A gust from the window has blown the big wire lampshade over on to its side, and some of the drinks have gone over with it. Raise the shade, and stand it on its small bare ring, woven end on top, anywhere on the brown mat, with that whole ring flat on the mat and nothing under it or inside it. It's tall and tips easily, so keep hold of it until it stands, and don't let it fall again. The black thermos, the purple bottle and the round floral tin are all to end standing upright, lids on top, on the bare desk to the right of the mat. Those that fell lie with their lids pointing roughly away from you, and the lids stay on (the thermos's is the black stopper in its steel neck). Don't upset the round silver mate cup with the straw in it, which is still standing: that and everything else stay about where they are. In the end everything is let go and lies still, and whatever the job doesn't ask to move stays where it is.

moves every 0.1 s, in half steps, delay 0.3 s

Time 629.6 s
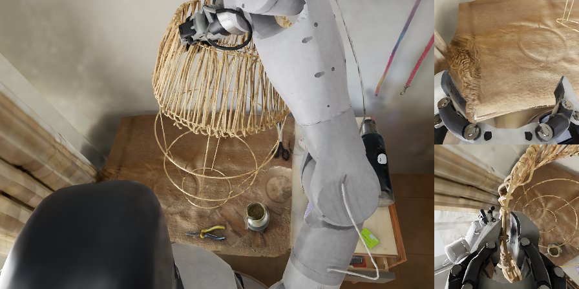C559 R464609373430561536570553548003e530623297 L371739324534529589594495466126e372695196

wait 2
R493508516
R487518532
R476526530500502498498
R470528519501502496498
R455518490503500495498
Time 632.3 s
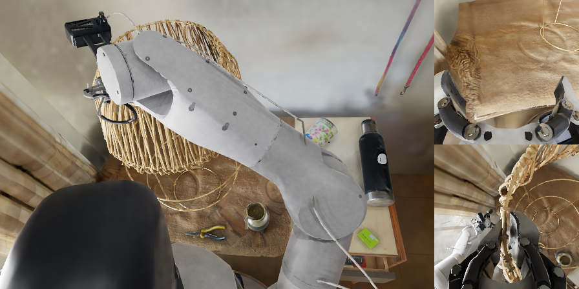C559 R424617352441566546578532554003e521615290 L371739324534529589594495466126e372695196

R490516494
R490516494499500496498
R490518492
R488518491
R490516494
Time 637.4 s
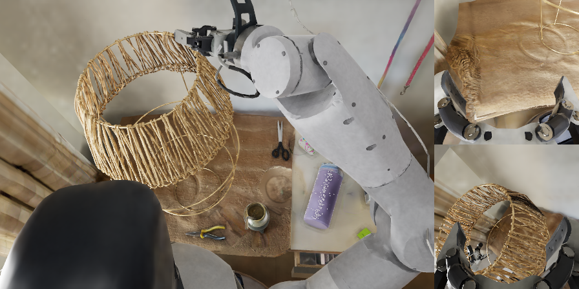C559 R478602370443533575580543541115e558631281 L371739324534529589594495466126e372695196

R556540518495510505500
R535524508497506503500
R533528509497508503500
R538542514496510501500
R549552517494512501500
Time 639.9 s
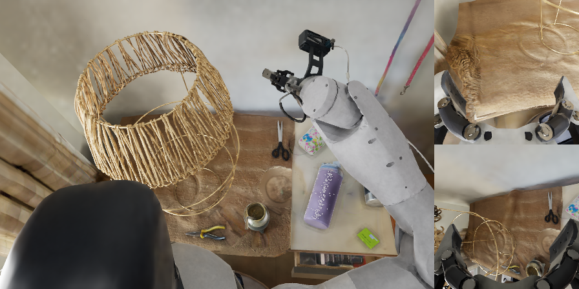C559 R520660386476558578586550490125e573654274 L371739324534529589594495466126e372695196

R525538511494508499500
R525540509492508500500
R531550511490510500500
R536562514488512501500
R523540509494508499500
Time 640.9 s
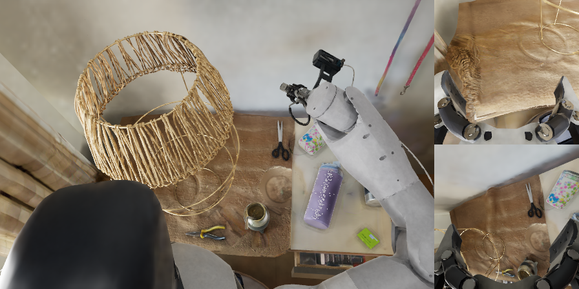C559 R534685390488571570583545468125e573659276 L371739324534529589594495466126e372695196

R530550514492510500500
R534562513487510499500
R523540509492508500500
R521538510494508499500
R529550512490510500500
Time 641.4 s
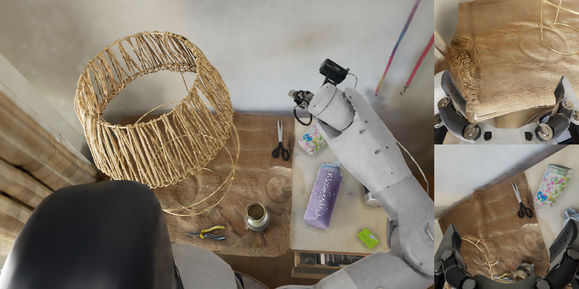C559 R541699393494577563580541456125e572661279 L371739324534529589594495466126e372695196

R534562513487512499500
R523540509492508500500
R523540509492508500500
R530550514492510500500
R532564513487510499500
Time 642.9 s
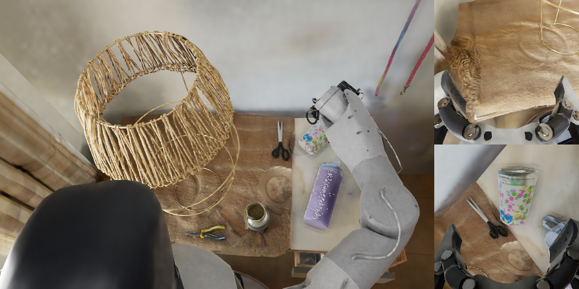C559 R560736400508591541568525431125e562667295 L371739324534529589594495466126e372695196

R507512504498502500500
R507510504
R506510507498502500500
R505510505e486494511
R507510504498502500500e488494511
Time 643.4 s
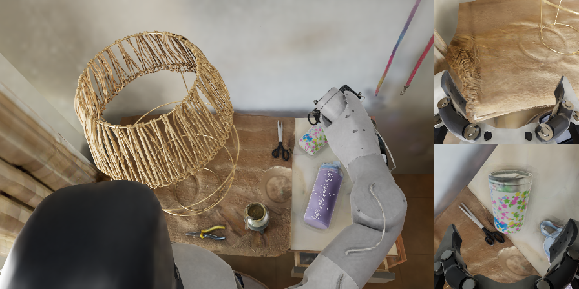C559 R562742400510592537566522428125e559669299 L371739324534529589594495466126e372695196

R511500504
R503494505
R501494504
R501494504
R501494504
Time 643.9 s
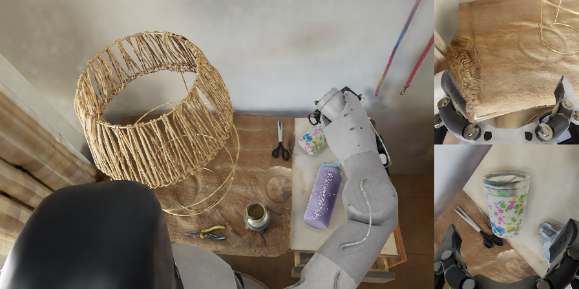C559 R563745401510593535565521427125e556670301 L371739324534529589594495466126e372695196

R499494504
R499496502
R499496502
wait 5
R496528507
R489558513
R486576510500502500500
R492550502
R494540501
R496542507
R493548504
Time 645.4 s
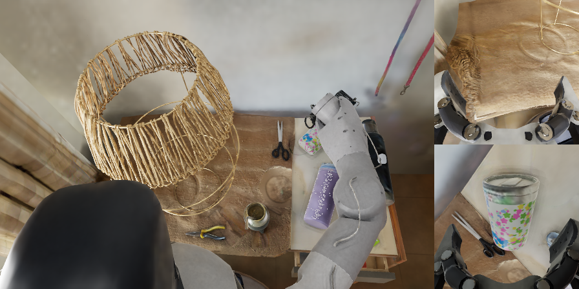C559 R561754403510593537565522427125e552675304 L371739324534529589594495466126e372695196

R496540501
R498530500
R498524500
R498522500
R498520500
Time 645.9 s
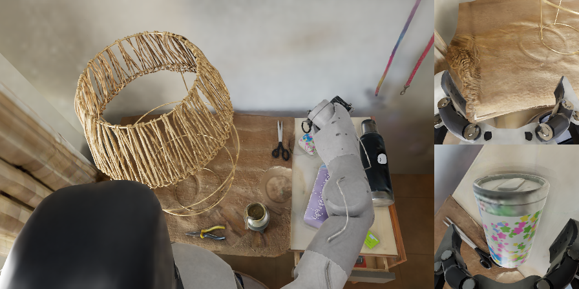C559 R560762405510592537564522427125e548680306 L371739324534529589594495466126e372695196

R498520500
R498520499
R496520499
R498514499498500500460
R497508497498500500460
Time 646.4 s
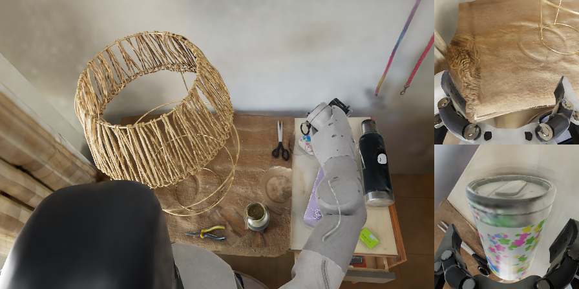C559 R560766406510592537564522427125e545683308 L371739324534529589594495466126e372695196

R501506498498500500460
R501506498498500500460
R501506496500500500460
R501506496500500500460
R499504496498500500460
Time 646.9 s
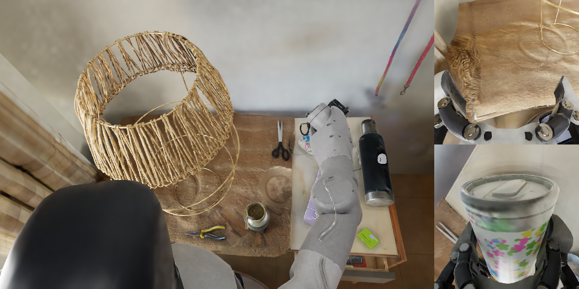C559 R559768406509593536564522427080e543684309 L371739324534529589594495466126e372695196

R499504496498500500460
R499504496
R500504498
R500504498
R500504498
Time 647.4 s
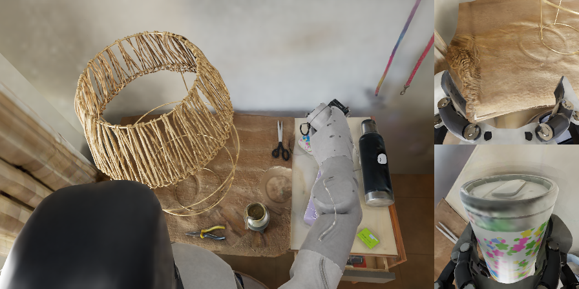C559 R559768406510593537564522427079e543684309 L371739324534529589594495466126e372695196

R500504498
R500504498
R500504498
R500504498
R500504498
R500504498
R500504498
R500504498
R500504498
R501470496503500495490
R501436494506498490490
R499432504517494484490
R498446517527494475490
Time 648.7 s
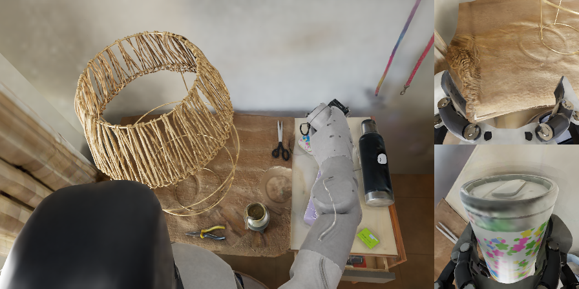C559 R559768406510593536564522426079e544683308 L371739324534529589594495466126e372695196

R492468510527494475490
R490472511527492475490
R494478508527494473490
R496482507527494473490
R494482508527494473490
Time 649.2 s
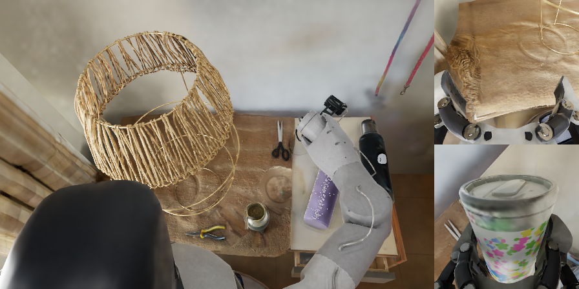C559 R560757406527581552571520432079e557679300 L371739324534529589594495466126e372695196

R497480507527496473490
R496480507527494473490
R498482509527494473490
R500482508527496473490
R500480508529496473490
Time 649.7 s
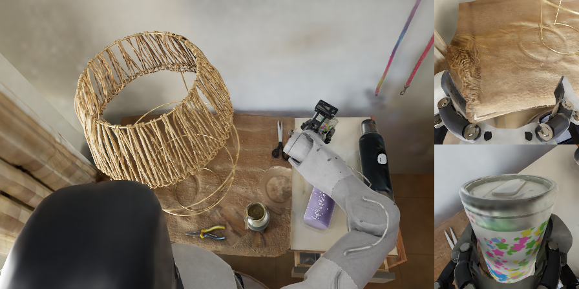C559 R560753407542558570579515440079e560684296 L371739324534529589594495466126e372695196

R495480512529496473490
R497482513527498473490
R500482516527498473490
R500480518527498473490
R501492514520500479490
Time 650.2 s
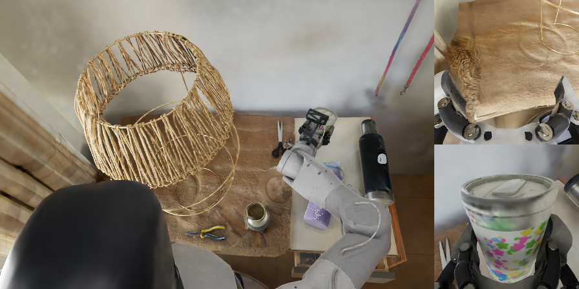C559 R560750409551527582584507446079e558692295 L371739324534529589594495466126e372695196

R502504510513500487490
R502506508512500489490
R502504510512500489490e469516516
R501500506507500494490e480506513
R501490504
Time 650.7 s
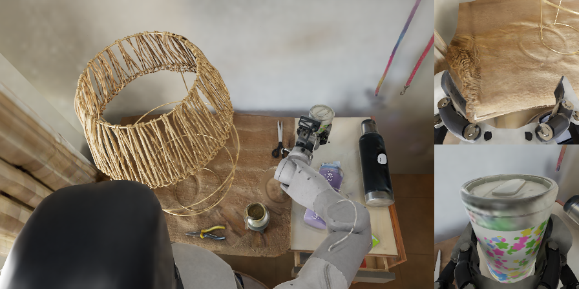C559 R560749412552503585585501448079e550700298 L371739324534529589594495466126e372695196

R503486505
R503486505
R503484505
R501486506
R501488504
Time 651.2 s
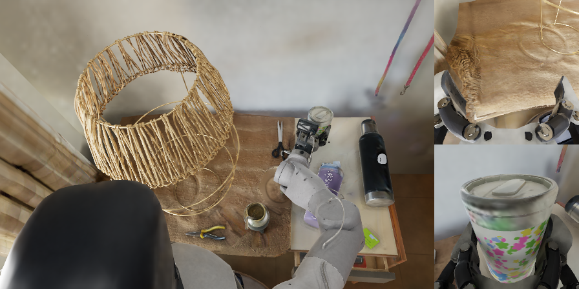C559 R560752412552499585585499448079e547702300 L371739324534529589594495466126e372695196

R500494502
R500496502
hold
hold
hold
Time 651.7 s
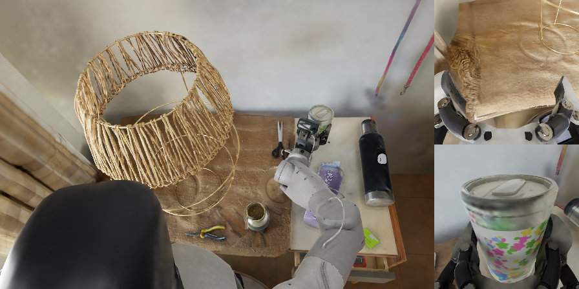C559 R560750413552498585585500448079e547702300 L371739324534529589594495466126e372695196

hold
R500508502
R500514502
R498522499
R497518497
R498516499
R500518500500500500490
R498522499
R500518498
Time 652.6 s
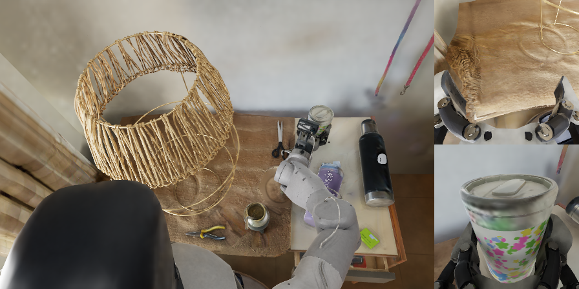C559 R560752413552497585585500448079e545703300 L371739324534529589594495466126e372695196

R500512498
R500510498500500500540
R498508499500500500540
R497508497498500500540
R497508497499500502521
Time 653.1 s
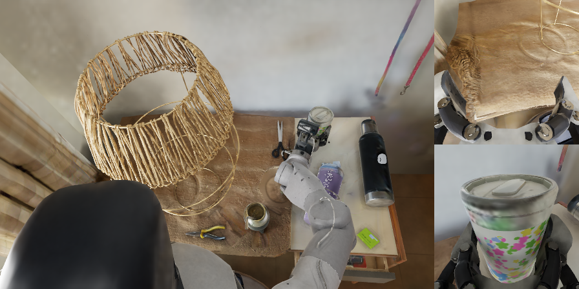C559 R561754414552496585585500448082e543705301 L371739324534529589594495466126e372695196

R497508497499500502507
R501506498
R501506498
R501504498
hold
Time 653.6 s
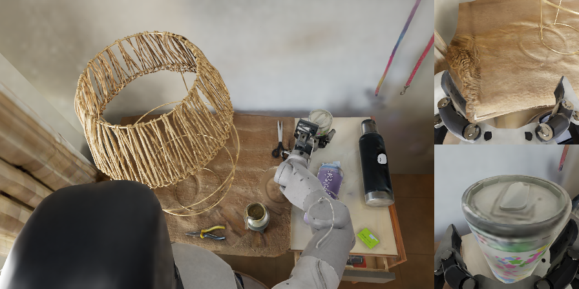C559 R560754414552496585585501448125e543705301 L371739324534529589594495466126e372695196

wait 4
R483478473
R467456448
R458444442
R456442445499496502500
R482462459485488508500
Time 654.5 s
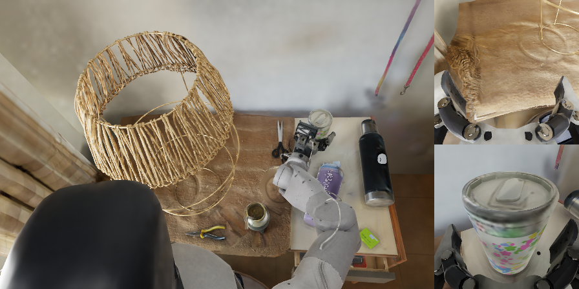C559 R559753409553497585585500447126e547703298 L371739324534529589594495466126e372695196

R505476476477480514500
R520478481472480513500
R519478483472480511500
R521478483474482510500
R528480479472484511500
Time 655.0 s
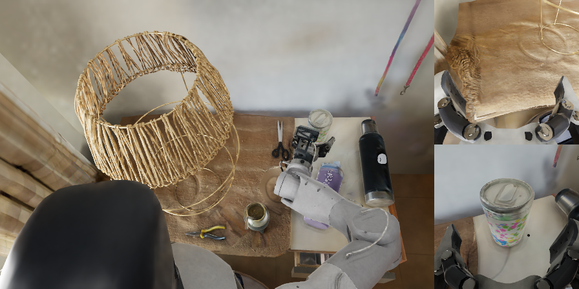C559 R555745398544513589590499455126e564691288 L371739324534529589594495466126e372695196

R534482478469486509500
R538482479469490507500
R542484478468492505500
R546484477468492503500
R552486475466496502500
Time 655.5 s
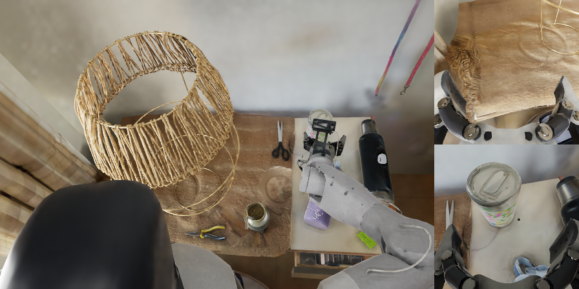C559 R560743392527543586596498471126e574675277 L371739324534529589594495466126e372695196

R556488477466498502500
R557488478467498501500
R560490476467500500500
R558492476465500498500
R559492478465500498500
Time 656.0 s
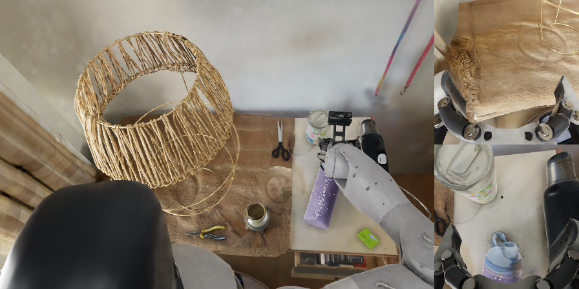C559 R571743384519571568597494478126e576667271 L371739324534529589594495466126e372695196

R560492478465500498500e486490530
R560494478464500496500e484496535
R535496492481502498500
R531498493485500497500
R533502482477498499500
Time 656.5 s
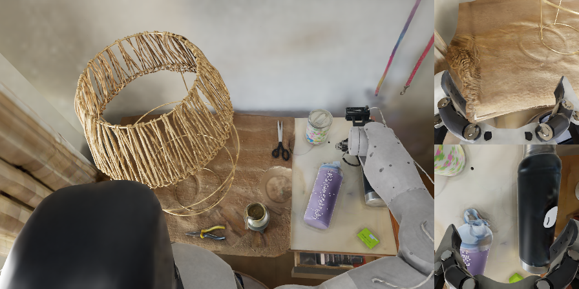C559 R585743376518590539598487483126e574662276 L371739324534529589594495466126e372695196

R535500484477502499500
R525500492487502499500
R521504493491500498500
R518506490487500499500
R519504492489500498500
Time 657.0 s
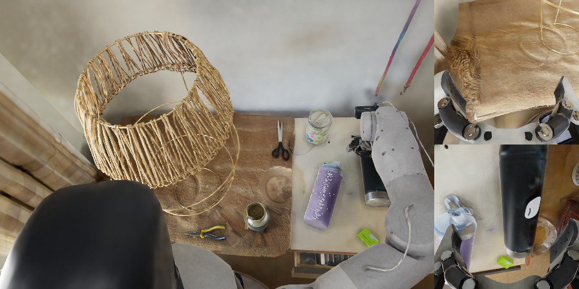C559 R592742373518596523598485486126e570661283 L371739324534529589594495466126e372695196

R517504494491500498500
R517504492489502498500
R515504492489500498500
R515504494491500498500
R511504495
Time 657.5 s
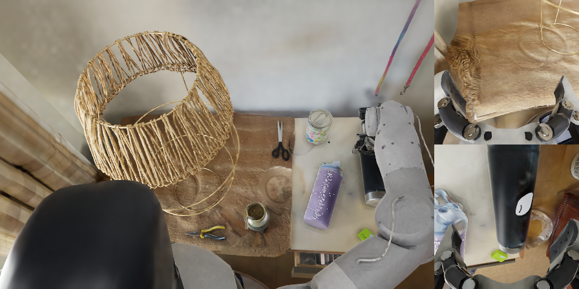C559 R596743370519597514598483488126e567662287 L371739324534529589594495466126e372695196

R506502499
hold
hold
hold
hold
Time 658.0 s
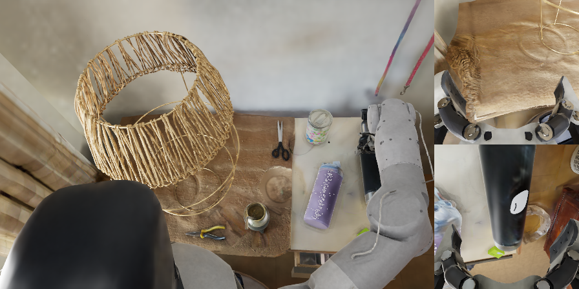C559 R598744369519598509598482488126e565663291 L371739324534529589594495466126e372695196

R506528501
R510558500
R512572497
R508544498
R506536499
R507538503
R506542499
R506532501
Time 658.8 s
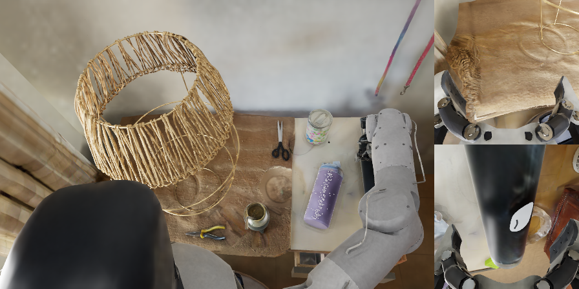C559 R601756369520598508598481488126e564669294 L371739324534529589594495466126e372695196

R505524503
R502520501
R502516501
R502514501
R501514504
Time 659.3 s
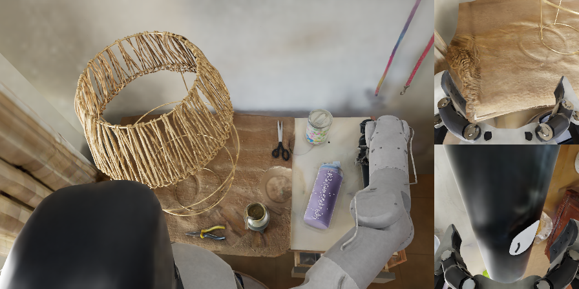C559 R602764368520598508598481489126e561674296 L371739324534529589594495466126e372695196

R501514504
R501514504
R502508501500500500460
R500502502500500500460
R499498502500500500460
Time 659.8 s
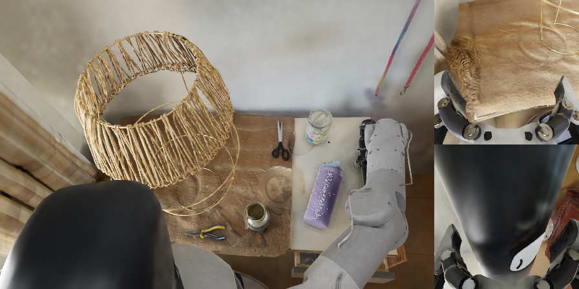C559 R603768368520598508598481489126e560677297 L371739324534529589594495466126e372695196

R500498502500500500460
R502498501500500500460
R502498500500500500460
R502500500500500500460
hold
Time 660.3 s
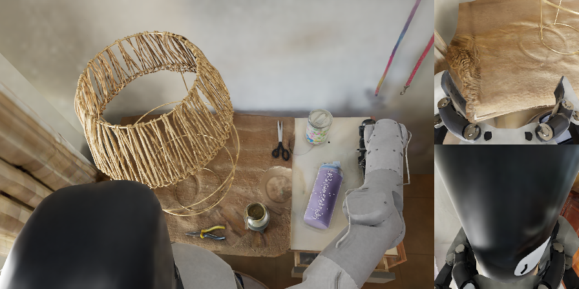C559 R603769369519598508598482489092e559678298 L371739324534529589594495466126e372695196

hold
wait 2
R499462504506500499490
R498426509512500499490
R498416527527498500490
R497428540539494499490
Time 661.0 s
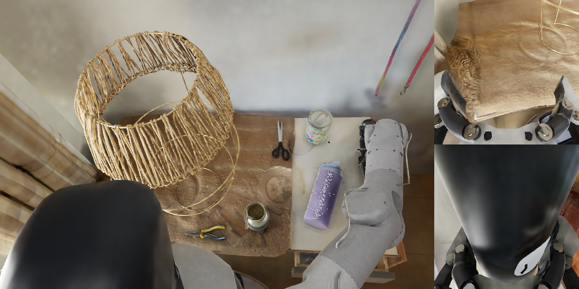C559 R603768368519598508598482489092e560677296 L371739324534529589594495466126e372695196

R492444535539492501490
R493450532541494501490
R494450536543494500490e535506430
R492452537542492503490e528514436
R491450539544494502490
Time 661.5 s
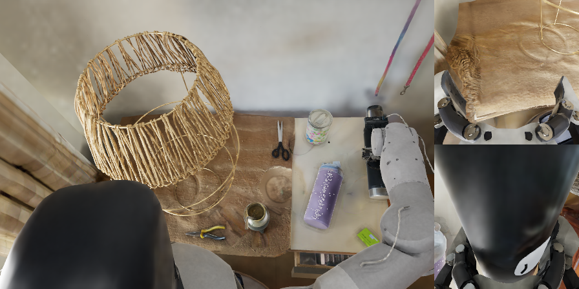C559 R603755372520593532598483488092e571668282 L371739324534529589594495466126e372695196

R490452537543494500490
R488452536543494500490
R490448537543494500490
R486452536544494502490
R485458534544494502490
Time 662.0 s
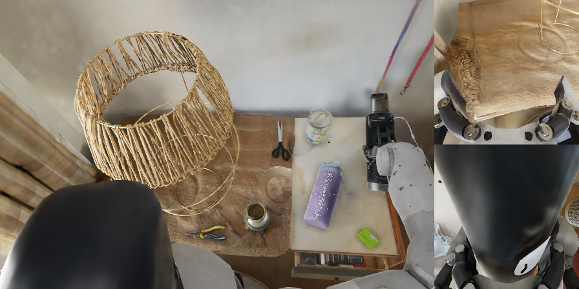C559 R603747379518576563598487488092e578671267 L371739324534529589594495466126e372695196

R485460530543494500490
R483460531543496500490
R480462529542496503490
R478466528542496503490
R476468528541496501490
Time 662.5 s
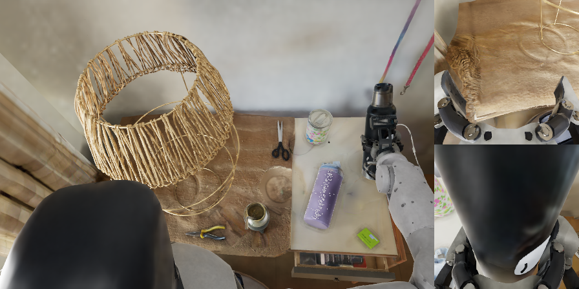C559 R600739386515548587599491488092e579674261 L371739324534529589594495466126e372695196

R475470526541496501490
R484476518527498502490e495520514
R488480517523498501490e493522514
R488472519529498501490
R486474518527498502490
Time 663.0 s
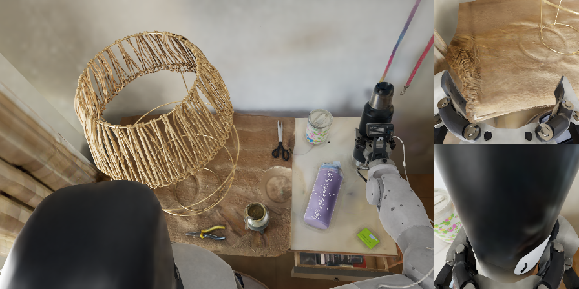C559 R595735391511517598599496489092e578678265 L371739324534529589594495466126e372695196

R487484515521498501490
R493488514519500502490
R495490512519500502490
R491490512519500502490
R495488512515500501490
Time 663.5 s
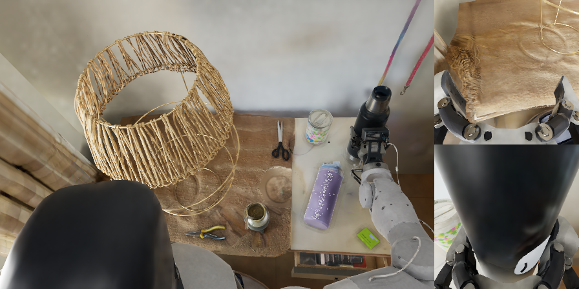C559 R592734393510501600599498490092e576683270 L371739324534529589594495466126e372695196

R498484509508500500490
R501478506506500501490
R503476505506500501490
R503476505506500501490
R503476505506502501490
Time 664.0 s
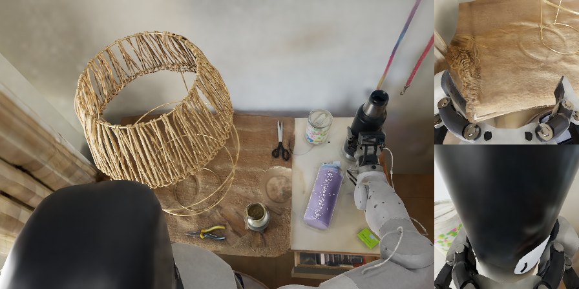C559 R591736395509494599600499491092e573687275 L371739324534529589594495466126e372695196

R503480503506502501490
R501486504
R500494502
R500496502
hold
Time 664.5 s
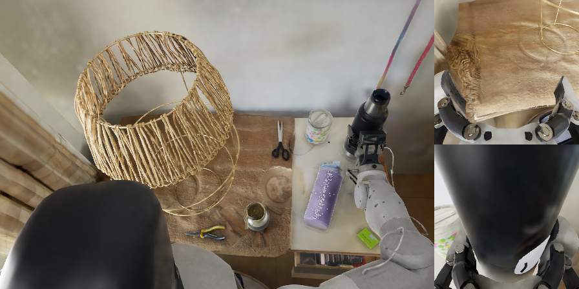C559 R591734395510491599600500490092e573686275 L371739324534529589594495466126e372695196

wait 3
R498508500
R498516500
R498524499498498500490
R499520496
R501516496
R501520498
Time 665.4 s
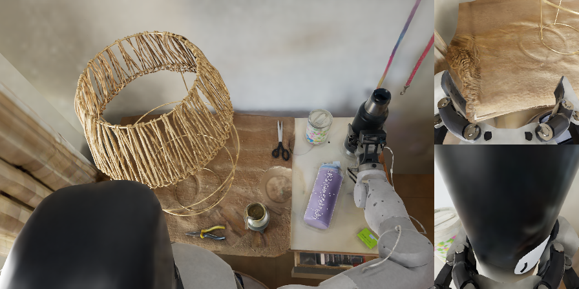C559 R591734396510490599600500490092e573687276 L371739324534529589594495466126e372695196

R500524498
R499520496
R501516496
R501512496499500502535
R499510496498500500535
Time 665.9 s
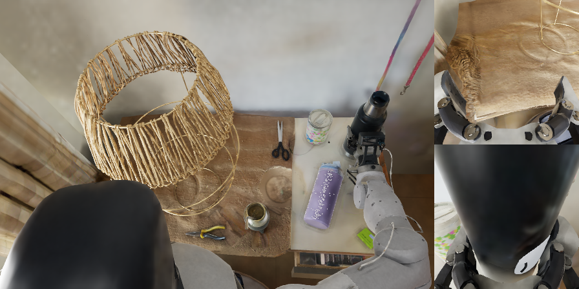C559 R591737396509490599600500491092e572689277 L371739324534529589594495466126e372695196

R499512496496500499529
R497524495494498499509
R496526493494498499500
R498524492494500499500
R497516497
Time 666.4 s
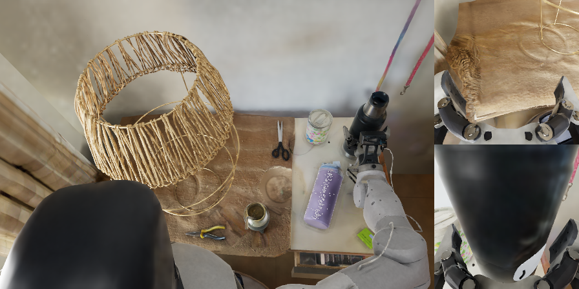C559 R592735396510487599600501490125e571689278 L371739324534529589594495466126e372695196

R500508498
R501504498
hold
hold
hold
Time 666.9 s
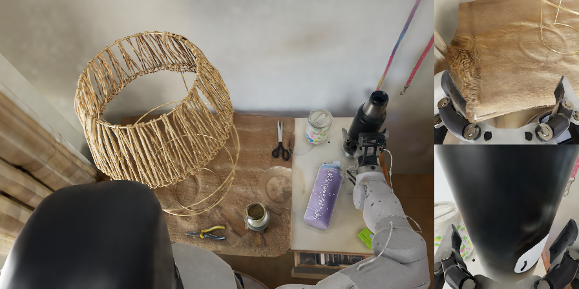C559 R591738396509490599600501491126e572689277 L371739324534529589594495466126e372695196

hold
R497500470
R494498440
R497492445
R492490447499500502500
R488488439
R492492450499500502500
R481498472483502506500
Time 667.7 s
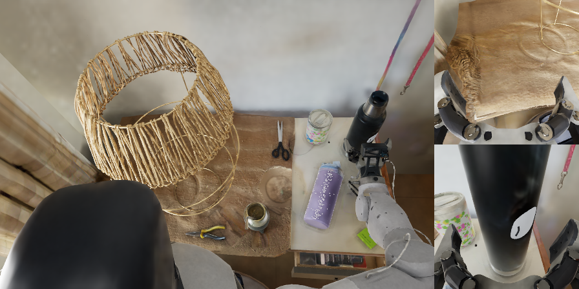C559 R591738385510491599600500490126e576686269 L371739324534529589594495466126e372695196

R471500480469502507500
R466490479469502509500
R467488481469504509500
R465486484469504509500
R465486484471504509500
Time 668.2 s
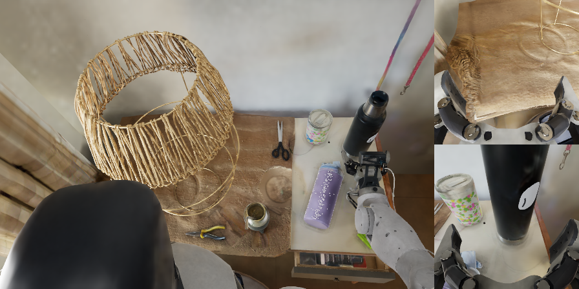C559 R586741374511510599599502489126e580681254 L371739324534529589594495466126e372695196

R467486483471504509500
R467488483469504507500
R468488485469504507500
R468488485469502509500
R470488485469504509500
